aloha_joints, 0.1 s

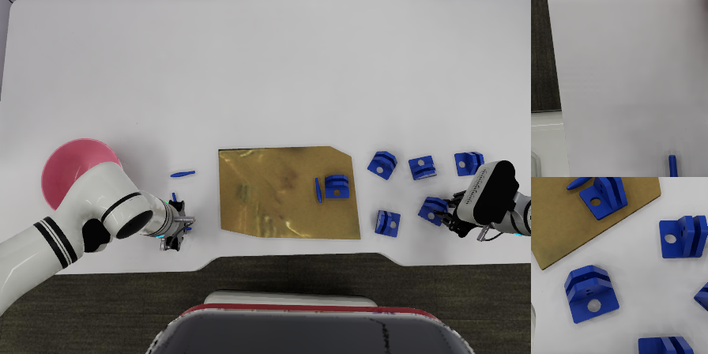R joints 3 102 -97 -63 59 57 -76, 260 -283 24, 18 31 -93, 87 -50 0, 19. L joints -26 -104 139 74 -36 -63 -135, 223 212 11, 1 0 -100, 100 -5 1, 8. Camera 143 7 861, 21 5 -98, 1 -100 -5
[-0.456, -1.809, 2.422, 1.286, -0.632, -1.105, -2.352, 0.12, 0.047, 1.784, -1.698, -1.104, 1.024, 0.995, -1.331, 0.30]

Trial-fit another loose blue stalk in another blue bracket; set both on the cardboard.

[-0.451, -1.811, 2.425, 1.286, -0.629, -1.103, -2.354, 0.00, 0.048, 1.787, -1.701, -1.107, 1.020, 0.996, -1.330, 0.00]
